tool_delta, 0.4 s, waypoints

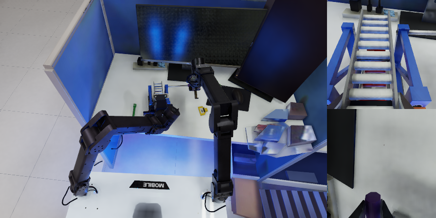R 177 819 713, -5 86 50, 8 50 -86, 14. L 3 820 580, -9 40 91, 100 0 10, 47. Camera 946, 2 83 56, 100 -3 0

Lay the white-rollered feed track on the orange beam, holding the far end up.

R489499500500499500486 L500500500500500500486
